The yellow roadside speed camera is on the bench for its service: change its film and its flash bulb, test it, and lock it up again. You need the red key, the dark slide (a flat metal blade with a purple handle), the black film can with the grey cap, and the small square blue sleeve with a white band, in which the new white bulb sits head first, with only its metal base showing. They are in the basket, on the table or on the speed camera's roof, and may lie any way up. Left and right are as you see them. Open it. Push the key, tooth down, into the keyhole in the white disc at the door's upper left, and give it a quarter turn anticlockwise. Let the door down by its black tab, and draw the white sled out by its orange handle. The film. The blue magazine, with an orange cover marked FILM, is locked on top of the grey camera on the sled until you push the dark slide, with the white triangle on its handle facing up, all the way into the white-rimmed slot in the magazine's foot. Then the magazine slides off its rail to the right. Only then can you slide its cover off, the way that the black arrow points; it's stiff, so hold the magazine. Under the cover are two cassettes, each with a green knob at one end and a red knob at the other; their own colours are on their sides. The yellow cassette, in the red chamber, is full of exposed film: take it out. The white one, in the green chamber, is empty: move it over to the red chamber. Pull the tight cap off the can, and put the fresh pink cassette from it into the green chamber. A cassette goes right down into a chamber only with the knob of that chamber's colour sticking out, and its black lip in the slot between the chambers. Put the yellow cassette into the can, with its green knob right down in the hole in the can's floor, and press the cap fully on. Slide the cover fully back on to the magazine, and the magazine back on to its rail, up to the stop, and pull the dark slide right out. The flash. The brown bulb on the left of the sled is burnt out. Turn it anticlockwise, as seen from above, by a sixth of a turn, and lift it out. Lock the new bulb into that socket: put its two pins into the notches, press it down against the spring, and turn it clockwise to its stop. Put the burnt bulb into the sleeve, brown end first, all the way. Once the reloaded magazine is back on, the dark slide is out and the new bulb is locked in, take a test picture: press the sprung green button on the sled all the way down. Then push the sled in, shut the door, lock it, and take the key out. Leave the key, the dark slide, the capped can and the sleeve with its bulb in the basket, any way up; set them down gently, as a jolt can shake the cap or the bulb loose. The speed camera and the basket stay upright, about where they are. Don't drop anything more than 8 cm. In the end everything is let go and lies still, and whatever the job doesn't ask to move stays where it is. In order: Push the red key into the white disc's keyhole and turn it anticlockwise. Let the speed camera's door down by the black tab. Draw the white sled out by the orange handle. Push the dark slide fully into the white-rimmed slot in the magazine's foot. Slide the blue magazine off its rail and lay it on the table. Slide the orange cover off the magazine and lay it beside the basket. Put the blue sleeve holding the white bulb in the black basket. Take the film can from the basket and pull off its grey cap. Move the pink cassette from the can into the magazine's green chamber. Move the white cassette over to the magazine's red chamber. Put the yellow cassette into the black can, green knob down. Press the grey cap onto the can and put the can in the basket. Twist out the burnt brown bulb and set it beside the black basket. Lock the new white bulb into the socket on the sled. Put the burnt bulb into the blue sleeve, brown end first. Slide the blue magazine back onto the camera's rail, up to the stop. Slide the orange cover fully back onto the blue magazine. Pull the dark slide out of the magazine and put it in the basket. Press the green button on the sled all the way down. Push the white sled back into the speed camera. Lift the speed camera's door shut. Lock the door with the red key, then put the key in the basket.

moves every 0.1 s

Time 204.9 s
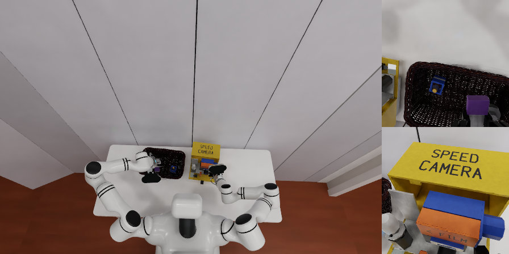C559 R542833371492577563599500513000e598750312 L452813371505596528400505500026e403715326

L495528512497509509490
R502501500 L500536511499504503490
L501544510
L502546510
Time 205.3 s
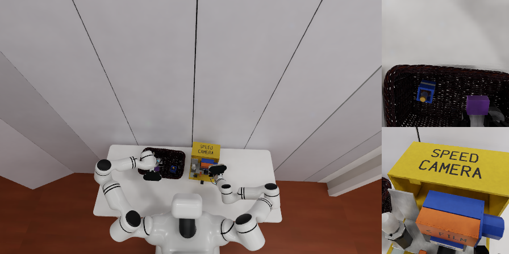C559 R542833371492577563599500513000e598750312 L451827377501596527400499505026e408724331

L503547509
L504547509
L504543507
L504540505e512535499
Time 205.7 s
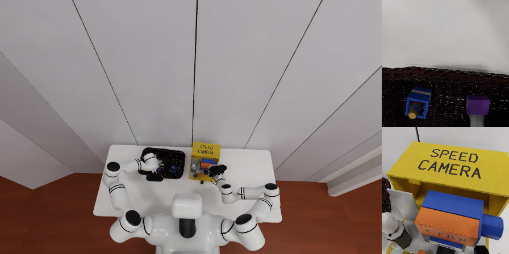C559 R542833371492577563599500513000e598750312 L451845381501596527400499506026e413736332

L503533502e509530497
L502527497
L503517497
L501510498
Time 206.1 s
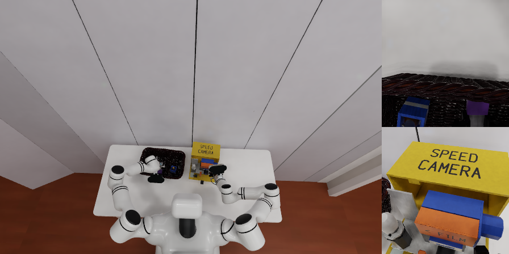C559 R542833371492577563599500513000e598750312 L452854381501596527400500506026e416744331

L500504499
L499502499
L499501500500500500514
L499501500500500500513
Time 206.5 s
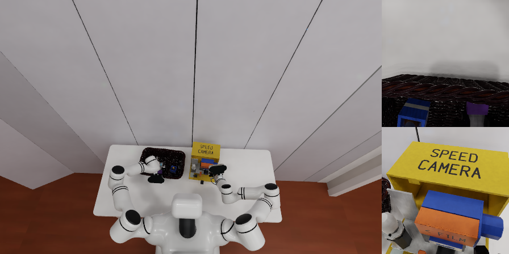C559 R542833371492577563599500513000e598750312 L452854381502596527400500506031e416745331

L499501500500500500510
hold
hold
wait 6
R500502500504500501500 L501495499
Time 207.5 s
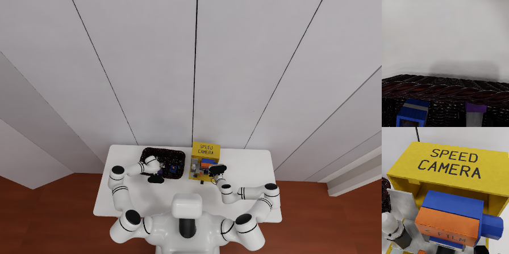C559 R542833371492576565599500513000e598751311 L452854381502596527400500506037e416744331

R500504500507500501500 L501489499
R498511497510501502500 L500485501500500501500
R497512498513501503500 L499483502
R497515495507500502500 L500489502
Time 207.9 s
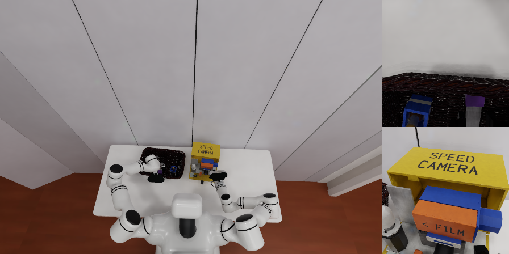C559 R543837371491566575599499513000e598760303 L452849381501596526400499506037e415742332

R497513497 L499495502
R498506500
R498502499
R498500500
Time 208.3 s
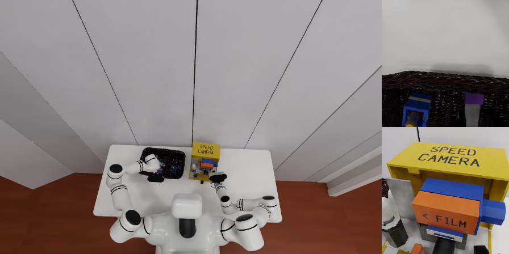C559 R542839371491565576599499513000e597762301 L452849381501596527400499506037e415741332

R498500500
R498500500
hold
R499502500
R499504500
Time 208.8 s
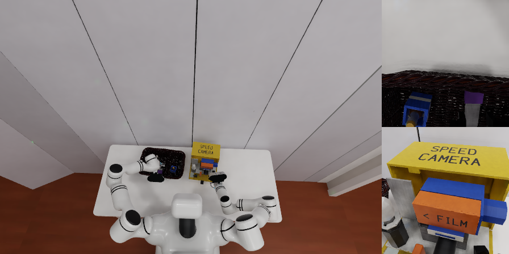C559 R542840371491565576599499513000e597762301 L452848381501596527400499506037e415741332

R500505500
R500506499
R500506499
R500506498
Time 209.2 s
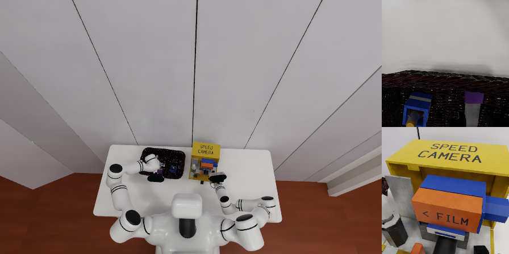C559 R542841372490564576599499513000e596763300 L452848381501596527400499506037e415741332

R500505498
R500505497
R500500500500500500500
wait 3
R500495495
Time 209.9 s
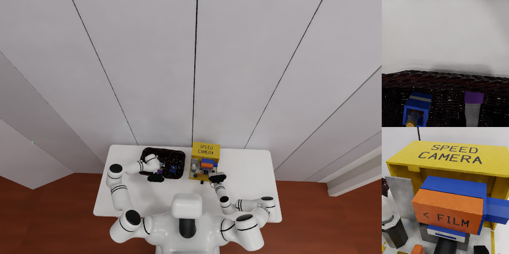C559 R542840372490564577599499513000e597763300 L452848381501596527400499506037e415741332

R501489491
R504485483494499502500
R508481478490498504500
R505483477484498504500
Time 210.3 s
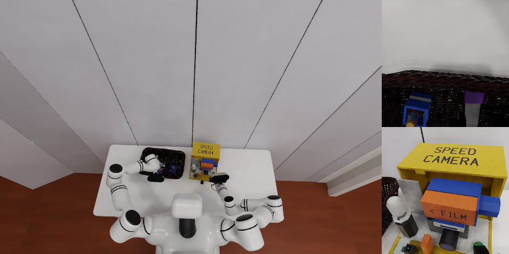C559 R542835363485572568599507514000e601757302 L452848381501596527400499506037e415741332

R499488475478499504500
R477496481479506500500
R460505486482512495500
R443514494491513493500
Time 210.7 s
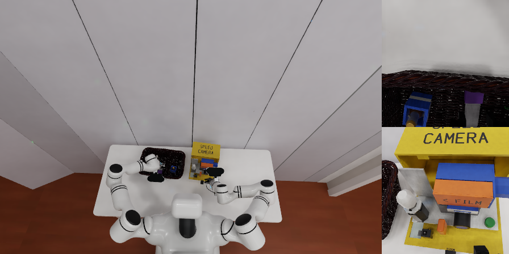C559 R533835357494588548600508498000e590751317 L452848381501596527400499506037e415741332

R445520506500514491500e400529525
R460514507502508494500e431515511
R477505507502502497500
R496501514
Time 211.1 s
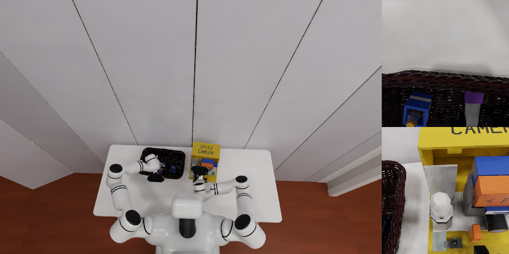C559 R520840361507587549599500487000e567757324 L452848381501596527400499506037e415741332

R499500517
R501499524
R504497533
R505495540
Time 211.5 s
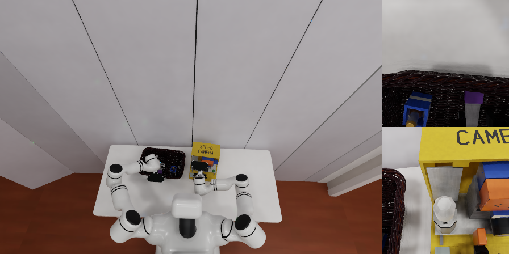C559 R521842369506588547599500487000e566755325 L452848381501596527400499506037e415741332

R505495540
R505495539
R505495539
R505495532
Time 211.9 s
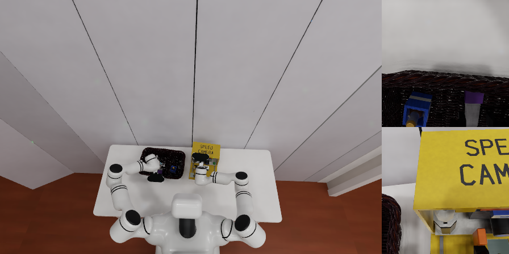C559 R522842380506588547599500487000e565752327 L452848381501596527400499506037e415741332

R504495525
R503495517
R503495511
R502495507
